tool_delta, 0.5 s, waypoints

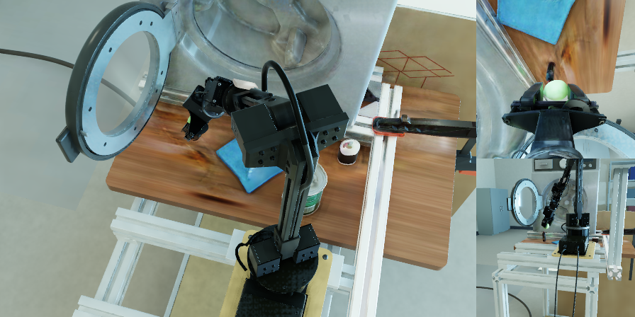R -72 760 517, -33 89 33, -51 12 -85, 37. Camera 864, 0 86 50, 100 1 0

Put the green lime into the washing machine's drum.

R511362462528521524486
